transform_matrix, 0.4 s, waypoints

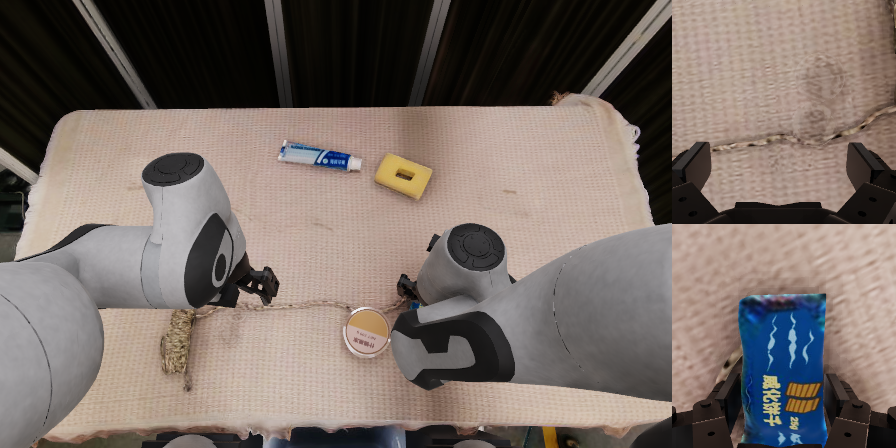R 305 -180 20, -4 -1 -100, -42 -91 2, 52. L 302 163 103, -26 -5 -97, 12 99 -8, 85. Camera 157 -12 828, 37 1 -93, 1 -100 -1
right matrix: 0.906 -0.421 -0.044 0.305 -0.422 -0.907 -0.006 -0.180 -0.038 0.024 -0.999 0.020; gripper: 0.052
left matrix: -0.960 0.116 -0.256 0.302 0.133 0.990 -0.052 0.163 0.247 -0.084 -0.965 0.103; gripper: 0.085

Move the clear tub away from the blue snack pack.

right matrix: 0.906 -0.421 -0.045 0.316 -0.421 -0.907 -0.006 -0.180 -0.038 0.024 -0.999 0.089
left matrix: -0.955 0.230 -0.184 0.301 0.226 0.973 0.044 0.186 0.190 0.001 -0.982 0.104
